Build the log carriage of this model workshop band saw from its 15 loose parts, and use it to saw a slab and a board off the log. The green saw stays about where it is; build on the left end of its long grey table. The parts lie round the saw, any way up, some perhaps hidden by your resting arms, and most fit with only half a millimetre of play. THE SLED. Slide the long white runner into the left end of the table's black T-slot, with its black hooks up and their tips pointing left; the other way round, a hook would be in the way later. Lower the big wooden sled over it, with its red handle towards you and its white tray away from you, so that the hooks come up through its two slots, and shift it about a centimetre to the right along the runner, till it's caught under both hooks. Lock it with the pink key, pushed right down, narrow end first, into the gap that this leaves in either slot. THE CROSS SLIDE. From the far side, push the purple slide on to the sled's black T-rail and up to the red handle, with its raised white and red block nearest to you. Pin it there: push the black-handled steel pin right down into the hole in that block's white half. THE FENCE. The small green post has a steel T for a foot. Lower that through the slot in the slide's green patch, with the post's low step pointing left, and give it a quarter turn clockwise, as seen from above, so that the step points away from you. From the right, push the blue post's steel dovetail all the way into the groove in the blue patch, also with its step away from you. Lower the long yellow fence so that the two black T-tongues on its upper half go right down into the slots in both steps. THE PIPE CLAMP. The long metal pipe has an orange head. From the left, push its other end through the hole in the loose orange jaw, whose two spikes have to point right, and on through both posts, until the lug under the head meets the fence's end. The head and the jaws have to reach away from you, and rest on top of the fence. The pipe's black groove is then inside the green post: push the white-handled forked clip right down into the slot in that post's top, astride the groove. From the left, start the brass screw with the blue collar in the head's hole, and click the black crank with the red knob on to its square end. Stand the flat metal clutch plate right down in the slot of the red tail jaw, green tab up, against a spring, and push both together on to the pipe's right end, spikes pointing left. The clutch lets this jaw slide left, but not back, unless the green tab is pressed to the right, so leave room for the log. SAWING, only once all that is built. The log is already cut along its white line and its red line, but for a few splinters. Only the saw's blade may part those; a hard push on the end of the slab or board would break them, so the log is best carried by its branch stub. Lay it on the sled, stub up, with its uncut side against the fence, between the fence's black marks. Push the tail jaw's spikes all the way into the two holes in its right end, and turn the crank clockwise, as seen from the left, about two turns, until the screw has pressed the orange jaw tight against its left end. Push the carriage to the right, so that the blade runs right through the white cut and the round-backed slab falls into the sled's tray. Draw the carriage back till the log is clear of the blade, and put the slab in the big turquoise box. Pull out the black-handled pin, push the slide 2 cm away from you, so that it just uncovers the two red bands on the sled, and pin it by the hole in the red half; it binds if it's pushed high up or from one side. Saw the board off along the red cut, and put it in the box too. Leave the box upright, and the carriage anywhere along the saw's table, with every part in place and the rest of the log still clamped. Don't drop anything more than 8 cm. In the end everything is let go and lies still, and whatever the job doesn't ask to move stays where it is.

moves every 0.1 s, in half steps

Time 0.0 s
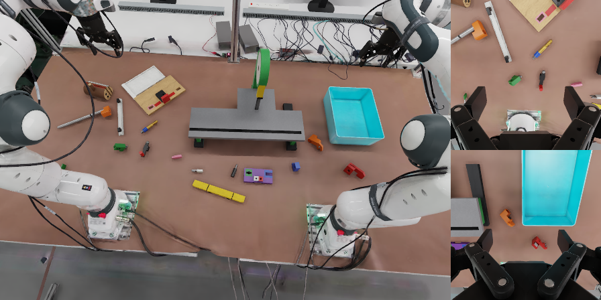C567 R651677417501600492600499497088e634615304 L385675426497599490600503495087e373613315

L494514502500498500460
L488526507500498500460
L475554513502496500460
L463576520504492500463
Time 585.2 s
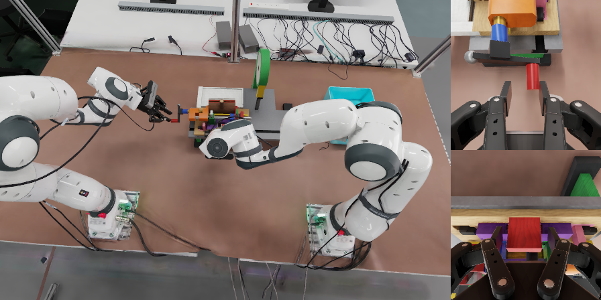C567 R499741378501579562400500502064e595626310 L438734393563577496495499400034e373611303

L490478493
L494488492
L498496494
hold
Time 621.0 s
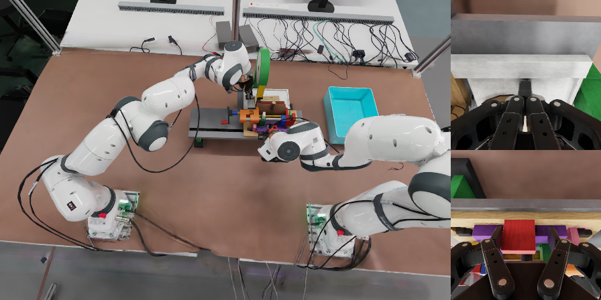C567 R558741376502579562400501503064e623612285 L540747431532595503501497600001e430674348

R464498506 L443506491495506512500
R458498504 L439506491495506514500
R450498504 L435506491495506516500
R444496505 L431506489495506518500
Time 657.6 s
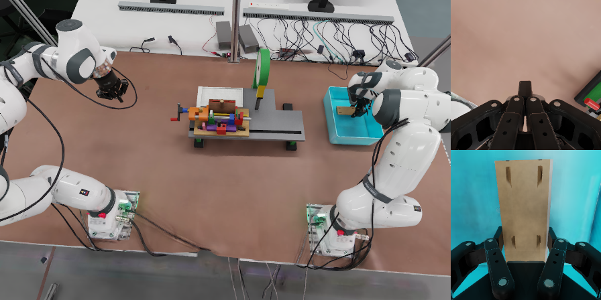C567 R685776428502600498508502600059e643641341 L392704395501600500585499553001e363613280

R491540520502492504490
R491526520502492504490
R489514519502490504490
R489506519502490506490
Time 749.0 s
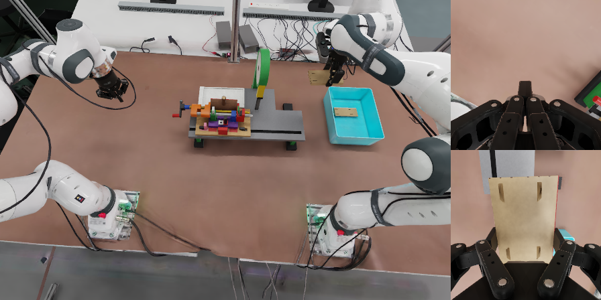C567 R611686409502600498502502600073e629613293 L392704395501600500585499552001e354614282

R679538509508504502490
R677532511508504500490
R675530515508504500490
R663524524508504498490
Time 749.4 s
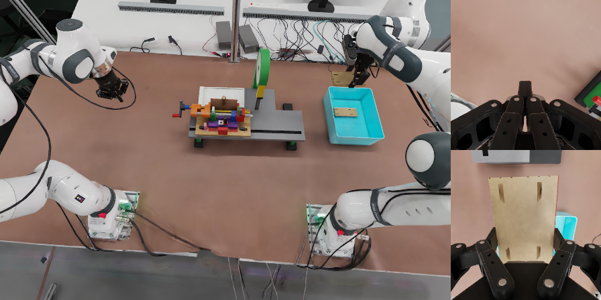C567 R637690412500600499503501600073e632613293 L392704395501600500585499552001e354614282

R654522532506502498490
R638518541504502496490
R627512550504502496490
R609506557504502496490
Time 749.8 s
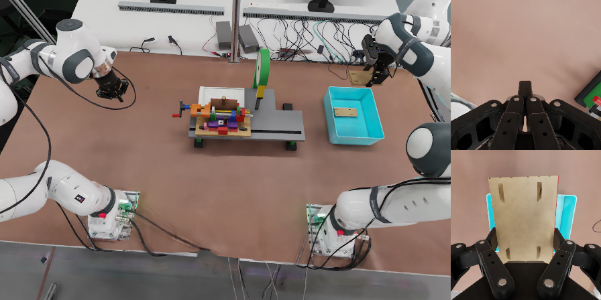C567 R656692416500600500502500600073e635614298 L392704395501600500585499552001e354614282

R599504555504504496490
R584510548
R576514538
R567528527
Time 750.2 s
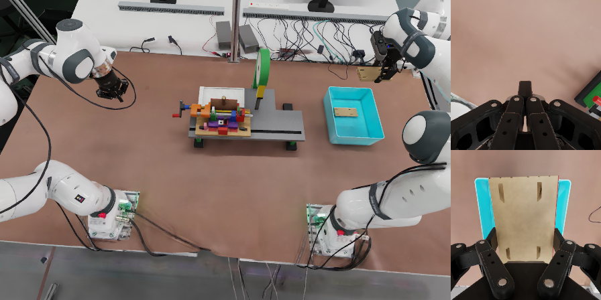C567 R666694422502600500503500600073e637616306 L392704395501600500585499552001e354614282

R563538519
R557558509
R552574501
R543604484506502500490
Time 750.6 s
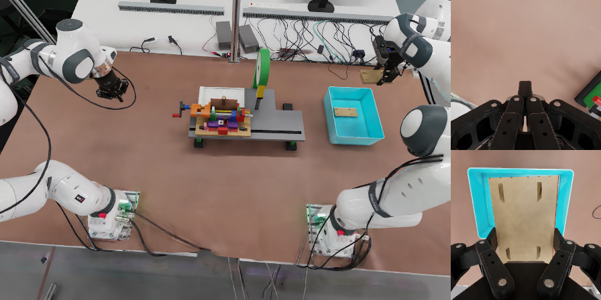C567 R673701423502600499503501600073e638618310 L392704395501600500585499552001e354614282

R532628466506504500490
R519650447506504502490
R509662433504504502490
R502666428
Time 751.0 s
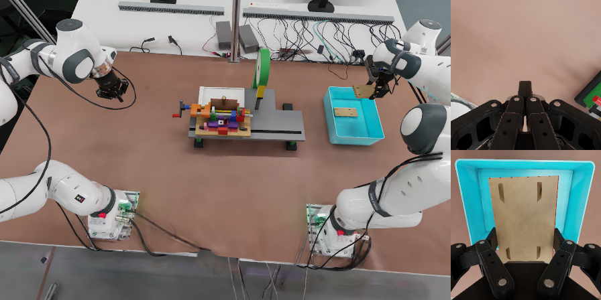C567 R675723418502600499503501600073e639618311 L392704395501600500585499552001e354614282

R500666426506504500490
R499662432506504500490
R501660436506502500490
R503648448506502500490
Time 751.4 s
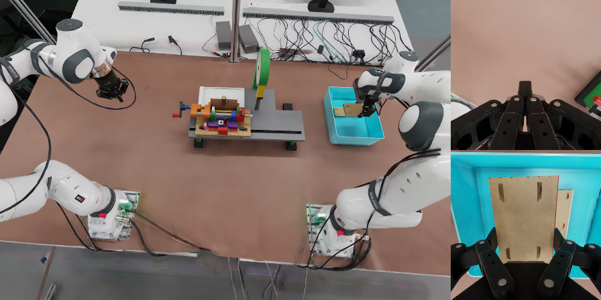C567 R673748410502600500503500600073e640620314 L392704395501600500585499552001e354614282

R506640458506502500490
R509624472506504500490
R509614482
R509596490
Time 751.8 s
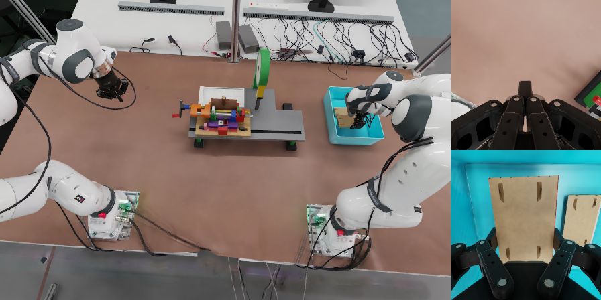C567 R673767406502600500503500600073e641624323 L392704395501600500585499552001e354614282

R508584492
R508566494
R508554496
R510536498
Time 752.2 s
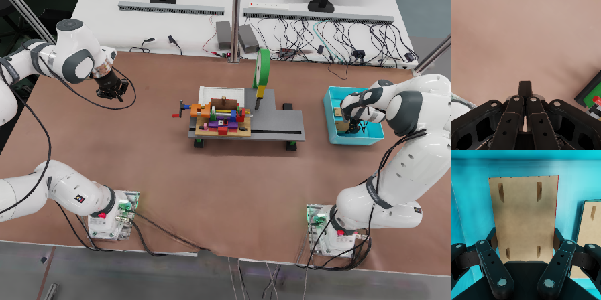C567 R673778405502600500503500600073e642629329 L392704395501600500585499552001e354614282

R510524500
R510510500
R510502500
R508498498
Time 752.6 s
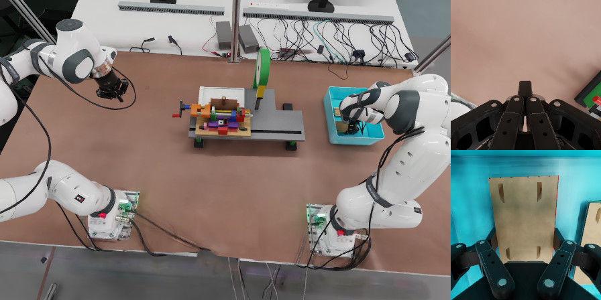C567 R673781406502600500503500600073e643631331 L392704395501600500585499552001e354614282

R508498496
R508498496
R508498496
R508498496
R508498496
R508498496
R508500492
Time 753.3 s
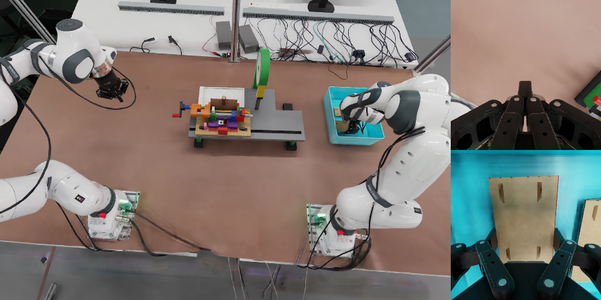C567 R674781407502600501504498600073e643631331 L392704395501600500585499552001e354614282

R503500490
R500500490
R496498492
R496498494
R496498492
R496498492
